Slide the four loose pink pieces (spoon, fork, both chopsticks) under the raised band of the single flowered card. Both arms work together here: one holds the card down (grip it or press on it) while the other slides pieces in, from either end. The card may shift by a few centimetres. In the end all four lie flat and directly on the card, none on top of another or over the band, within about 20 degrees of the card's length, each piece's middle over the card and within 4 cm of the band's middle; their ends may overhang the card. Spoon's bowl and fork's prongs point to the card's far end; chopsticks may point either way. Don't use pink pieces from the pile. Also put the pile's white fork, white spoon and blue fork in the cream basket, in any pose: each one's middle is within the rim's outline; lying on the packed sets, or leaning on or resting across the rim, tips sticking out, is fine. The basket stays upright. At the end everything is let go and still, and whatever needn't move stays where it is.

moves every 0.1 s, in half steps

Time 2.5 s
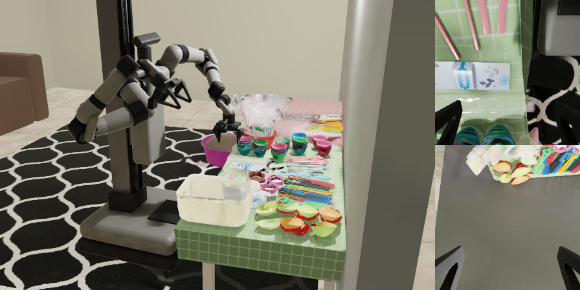C519 R468595634573562472537499593089e375616629 L511667732500600499407500536089e482580803

R502500499e502500499
R504500500502500499500e503500497
R510498498508502499500e507500495
R517496494512504498500e512500491
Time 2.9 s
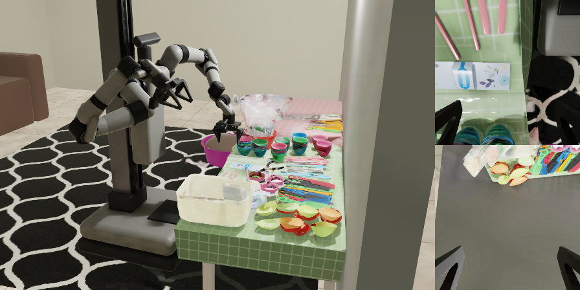C519 R469595634573564474538494592089e376616628 L511667732500600499407500536089e482580803

R522496489514504497500e515500490
R525492488516506496500e517500489
R530490488519506495500e522500485
R534488487521506494500e526500484
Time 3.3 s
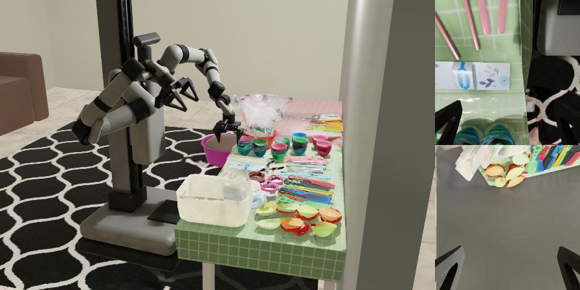C519 R475595631572566479542482589089e380616625 L511667732500600499407500536089e482580803

R538486487524508495500e528498483
R543484490526508496500e531496481
R546484491526506496500e533496481
R548484492528506495500e536496482
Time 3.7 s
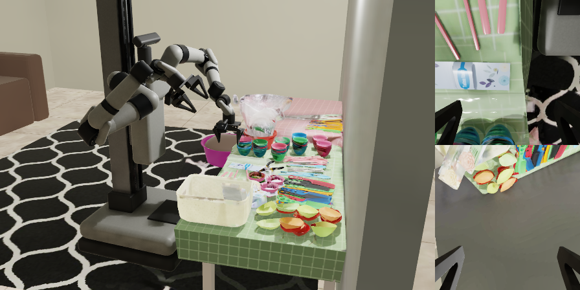C519 R482594629572568488546466582089e386616622 L511667732500600499407500536089e482580803

R551484498529508497500e538494481
R555486502530508499500e540490480
R557486508528506500500e542488482
R557486514528504500500e542486482
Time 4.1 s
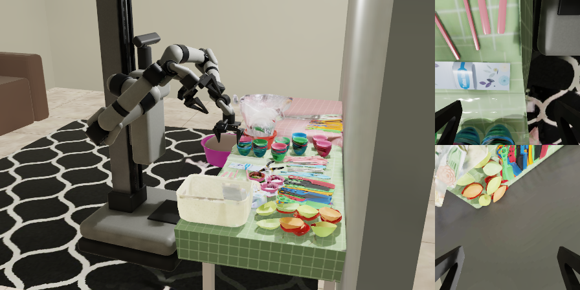C519 R495593629570571501551448568089e395614618 L511667732500600499407500536089e482580803

R557484519527504503500e543482483
R556488523526506505500e545480485
R555490530524504506500e546478486
R552492535520504507500e544476487
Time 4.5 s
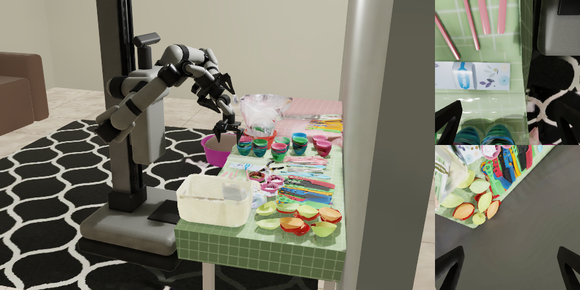C519 R506594634565575513558440555089e403611615 L511667732500600499407500536089e482580803

R550494541519504510500e543472490
R548496546517504511500e542470492
R542498548514504509500e540468493
R537502550511504511500e537468496
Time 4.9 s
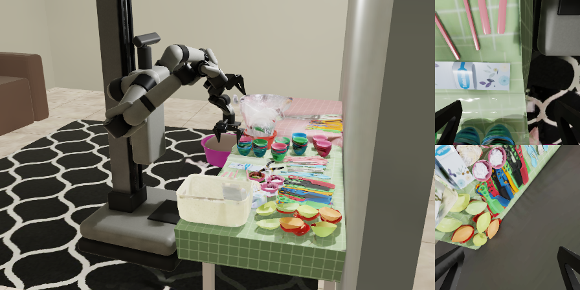C519 R515597644557579521566440546089e412605613 L511667732500600499407500536089e482580803

R533504552509504512500e536468499
R527508552507502512500e534466500
R521508550504504511500e530466501
R518510547502504512500e529468502
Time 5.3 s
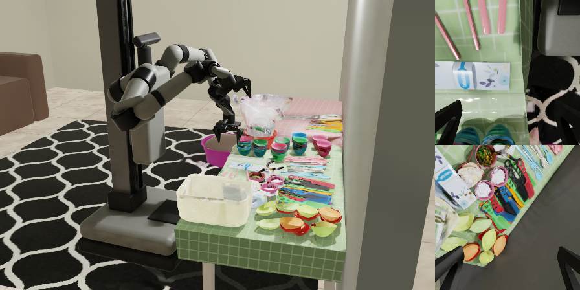C519 R520601655548584524574447541089e418599613 L511667732500600499407500536089e482580803

R514512546500504511500e525468503
R509512539499504509500e521470505
R506512536498504507500e519472504
R503512531497504508500e517476504
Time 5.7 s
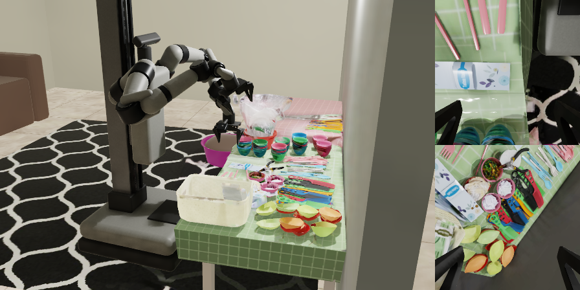C519 R521606663540589523580454539089e422593614 L511667732500600499407500536089e482580803

R502512527496504506500e515478505
R502508521497504503500e510480505
R499506515497502503500e508484503
R501502513e508488503
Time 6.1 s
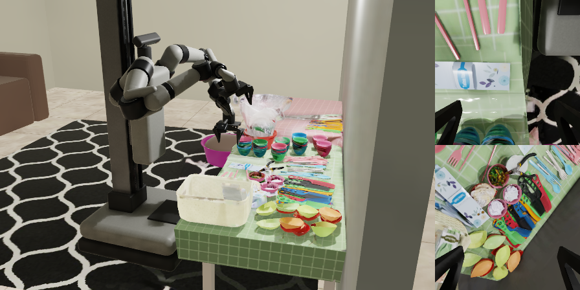C519 R520609667536591521583459538089e424590615 L511667732500600499407500536089e482580803

R502498506498502501500e505494502
R503498501e503496501
R504496500
R504498499
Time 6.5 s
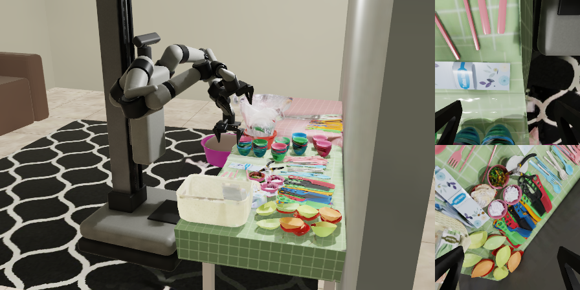C519 R520609667536591520583459538089e425589615 L511667732500600499407500536089e482580803

hold
hold
hold
R499510509500504500460 L518508497496500501460
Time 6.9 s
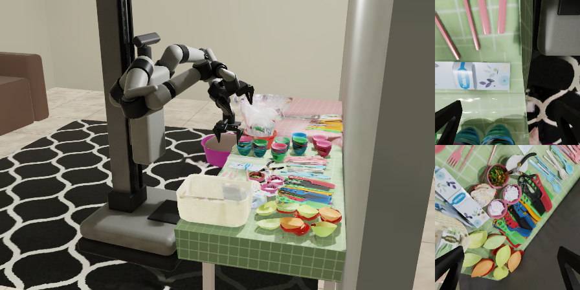C519 R521610667536591519584459537082e425589615 L511667732499600498407500537082e482580803

R496524517501508502460 L538516494494500502460
R490556536501516508460e507486506 L568530493489500504460
R487576554502524510468e520484512 L578540485486502508460
R484584560501526513484 L586546488486500508462e526536479
